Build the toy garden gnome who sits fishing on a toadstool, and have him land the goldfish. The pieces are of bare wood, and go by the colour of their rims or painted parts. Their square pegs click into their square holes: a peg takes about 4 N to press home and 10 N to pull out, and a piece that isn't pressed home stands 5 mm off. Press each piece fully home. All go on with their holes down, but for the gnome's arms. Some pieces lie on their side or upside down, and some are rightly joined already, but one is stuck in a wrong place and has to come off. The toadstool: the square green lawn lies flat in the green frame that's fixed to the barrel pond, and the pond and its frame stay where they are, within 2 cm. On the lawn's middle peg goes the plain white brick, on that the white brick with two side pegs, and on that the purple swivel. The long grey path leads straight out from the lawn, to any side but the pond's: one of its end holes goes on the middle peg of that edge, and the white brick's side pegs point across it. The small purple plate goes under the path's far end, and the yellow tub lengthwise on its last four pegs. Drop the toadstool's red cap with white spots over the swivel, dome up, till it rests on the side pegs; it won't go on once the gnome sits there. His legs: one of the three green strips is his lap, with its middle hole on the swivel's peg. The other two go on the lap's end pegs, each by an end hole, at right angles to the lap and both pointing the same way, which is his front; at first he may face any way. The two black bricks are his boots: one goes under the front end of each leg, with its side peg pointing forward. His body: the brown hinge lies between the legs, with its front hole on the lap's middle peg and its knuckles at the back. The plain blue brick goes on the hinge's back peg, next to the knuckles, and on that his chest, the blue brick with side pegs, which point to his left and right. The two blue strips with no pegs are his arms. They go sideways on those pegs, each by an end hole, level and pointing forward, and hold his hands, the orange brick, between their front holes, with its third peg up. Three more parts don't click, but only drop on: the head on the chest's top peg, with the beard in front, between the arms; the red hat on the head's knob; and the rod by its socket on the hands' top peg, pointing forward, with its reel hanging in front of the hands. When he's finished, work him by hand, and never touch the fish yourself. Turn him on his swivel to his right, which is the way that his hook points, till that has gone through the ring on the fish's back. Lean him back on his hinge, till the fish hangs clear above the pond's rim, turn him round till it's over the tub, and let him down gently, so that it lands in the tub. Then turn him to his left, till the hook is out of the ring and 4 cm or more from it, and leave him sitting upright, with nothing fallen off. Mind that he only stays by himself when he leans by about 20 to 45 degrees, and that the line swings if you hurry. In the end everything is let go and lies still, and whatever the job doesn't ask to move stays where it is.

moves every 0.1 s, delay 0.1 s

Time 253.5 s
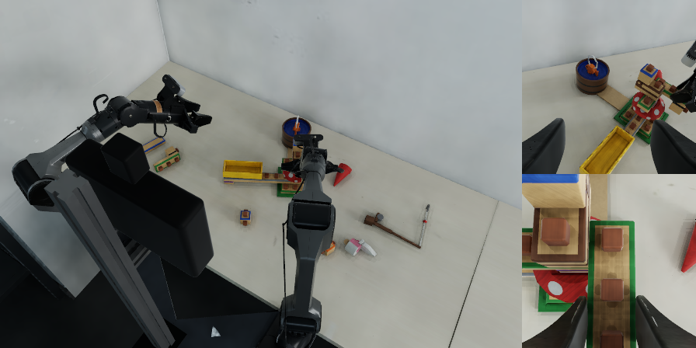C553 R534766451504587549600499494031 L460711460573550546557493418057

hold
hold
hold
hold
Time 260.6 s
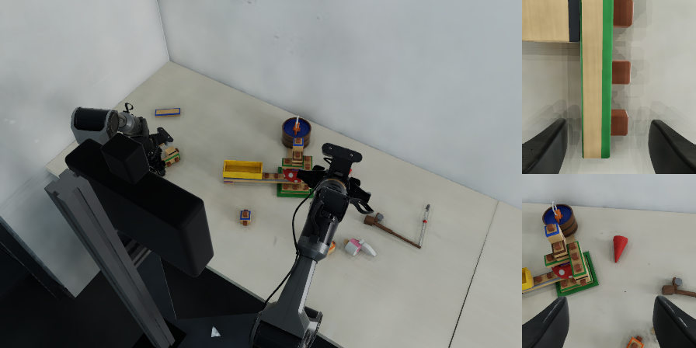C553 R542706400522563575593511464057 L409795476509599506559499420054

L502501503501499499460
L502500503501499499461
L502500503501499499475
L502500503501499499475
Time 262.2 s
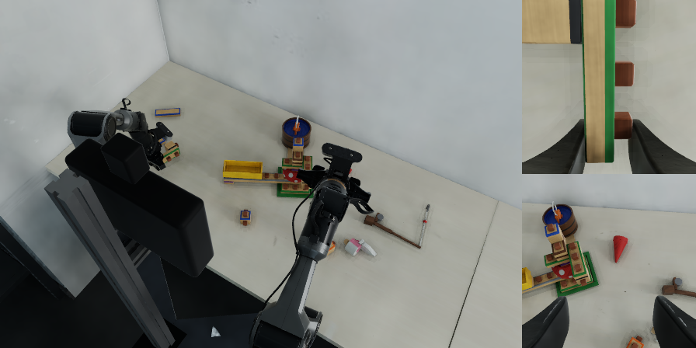C553 R542706400522563575593511464057 L410789477511599507560499420026

L499497501
hold
hold
hold
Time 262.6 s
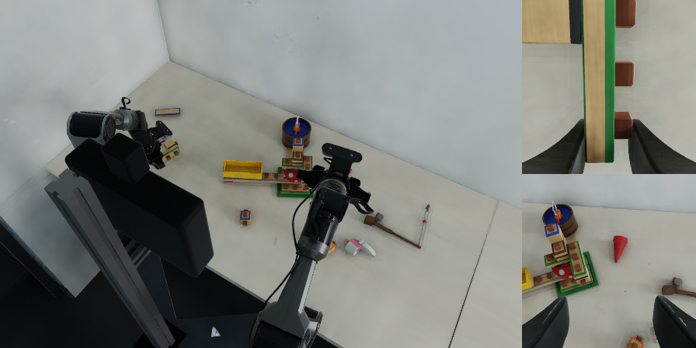C553 R542706400522563575593511464057 L410788477511599508560500420026

hold
R494506501501494494500 L500494500
R488512501503489488500 L500488500
R486517506503484483500 L501484492500500499490
R487517510503482481500 L503483483500501498490
R488517514502482480500 L510485472499504497490
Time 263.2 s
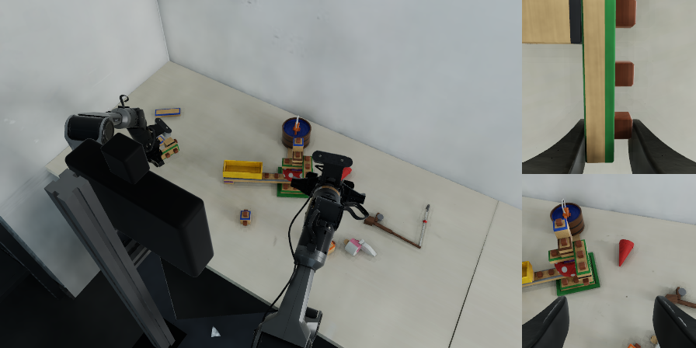C553 R539710401520558579597502474057 L410784477511599509560500420026

R487517516502482480500 L517488464498506496490
R485517516503482480500 L526492461497508494490
R486517516503482479500 L530494462496510493490
R485518516503482479500 L533496464496512493490
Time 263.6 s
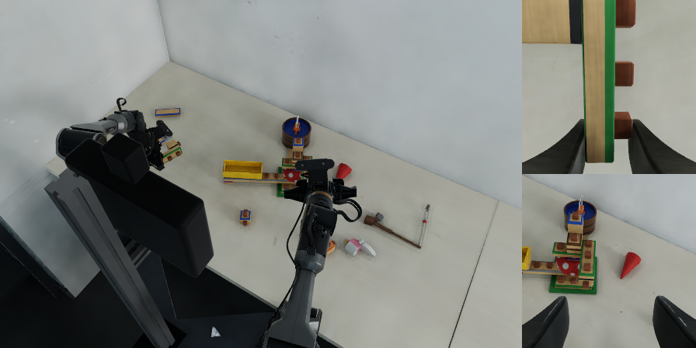C553 R535717406515553584598483494057 L415778468515598508555499416026

R484518516503482479500 L534497465496513493490
R482519516503483479500 L534497467496513492490
R481519516503483480500 L533497468496514492490
R480519515503483480500 L533496470496514493490
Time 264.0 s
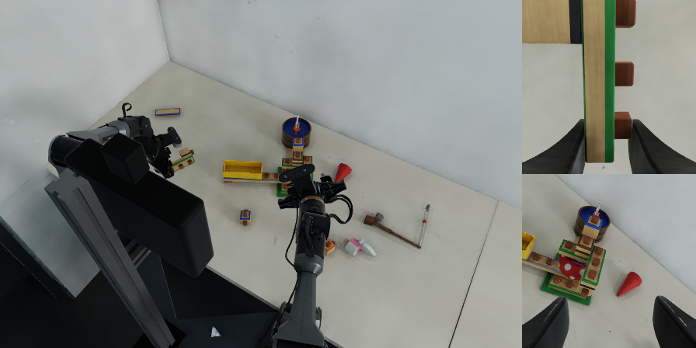C553 R530722410509546588592462511057 L426776458523597503542493409026

R480520515503483479500 L533496471496514493490
R478521514503483479500 L533496472495514493490
R477521513503483480500 L533496473495514493490
R476521512503483479500 L534494474495515494490
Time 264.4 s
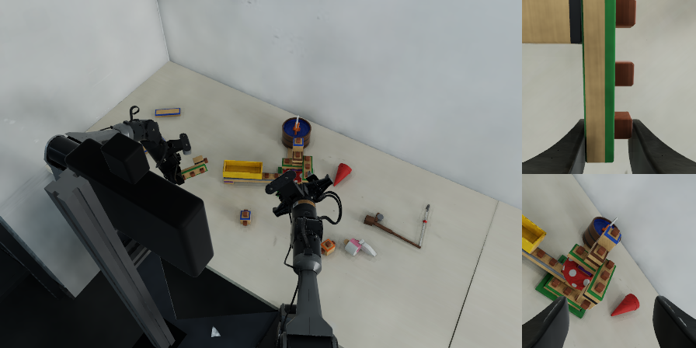C553 R523728414502541591579443524057 L436774450530595496526488404026

R475522511503483479500 L534494475496515494490
R474522510504483479500 L535494475495515494490
R473522508504482480500 L535494475495514494490
R472521507505482480500 L537494476495514495490
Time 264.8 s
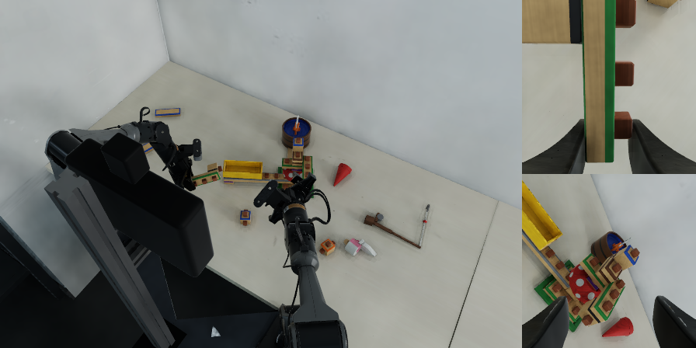C553 R516734417494537593559427533057 L447772442535593487509483402026

R471521506505482480500 L538495476495514495490
R469521504505482480500 L538496479495514496490
R469521503506482479500 L538497482495513497490
R469521502506483480500 L526499488496508498490
